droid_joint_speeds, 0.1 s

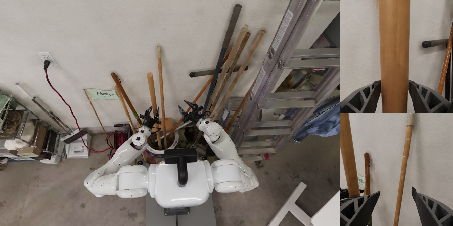R joints -94 -54 78 -133 38 31 0, 449 -62 1031, 81 58 -11, 58 -81 0, 49. L joints 86 -39 -51 -114 -41 -8 18, 493 113 945, 91 -41 1, -41 -91 -1, 35. Camera -143 42 2003, 49 -2 -87, -6 -100 -1

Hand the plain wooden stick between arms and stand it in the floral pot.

[-0.13, 0.09, 0.16, 0.03, 0.05, -0.10, 0.11, 0.38, 0.06, -0.23, 0.16, 0.42, 0.27, -0.32, -0.01, 1.00]
